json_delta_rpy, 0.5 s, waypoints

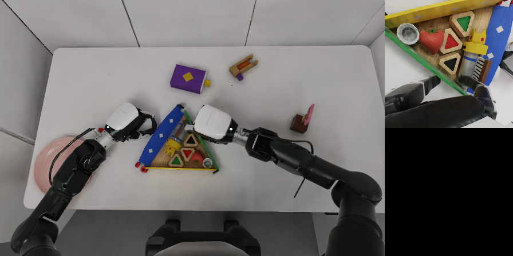R 395 -1 51, 11 32 -94, 28 90 34, 30, tips -12 127 171, -9 180 168, -14 119 104, -35 126 109, -55 129 107. L 426 141 23, -5 -61 -79, 79 -51 34, 0, tips 2 140 169, -1 161 165, 10 120 106, 31 124 110, 49 127 105. Camera 150 -7 849, 32 2 -95, -2 -100 -3

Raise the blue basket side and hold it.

{"right": {"position": {"x": 0.5, "y": -0.1, "z": -0.6}, "rotation": {"roll": -0.1, "pitch": 0.2, "yaw": 0.2}, "grip": 0.28, "thumb": {"thumb_x": -0.1, "thumb_y": -0.9, "thumb_z": 0.2}, "index": {"index_x": -0.1, "index_y": 0.9, "index_z": 0.2}}, "left": {"position": {"x": -15.1, "y": -23.5, "z": 18.3}, "rotation": {"roll": -0.1, "pitch": 0.0, "yaw": 0.4}, "index": {"index_x": 0.0, "index_y": -0.1, "index_z": -0.1}}}
